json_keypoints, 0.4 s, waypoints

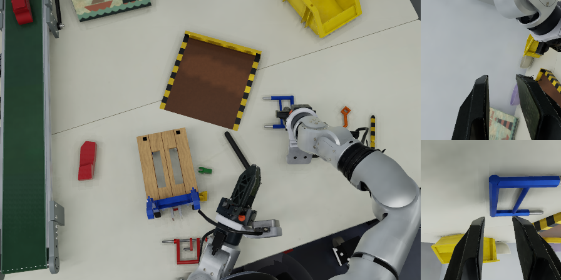R 389 -259 31, 58 -18 -79, 31 95 1, 25. L 264 -110 150, 71 -66 26, 0 -37 -93, 24. Camera 78 37 947, 32 -11 -94, -33 -94 0
{"right": {"points": [318.9, -238.0, 126.4, 382.2, -280.5, 31.1, 395.9, -237.8, 31.7]}, "left": {"points": [179.1, -31.0, 119.1, 263.9, -118.1, 129.7, 263.9, -101.8, 170.9]}}

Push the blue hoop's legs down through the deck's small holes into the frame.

{"right": {"points": [328.5, -245.0, 105.8, 391.0, -289.5, 10.7, 405.5, -245.9, 10.9]}, "left": {"points": [179.0, -31.0, 119.2, 264.0, -118.2, 129.1, 263.9, -101.6, 171.4]}}
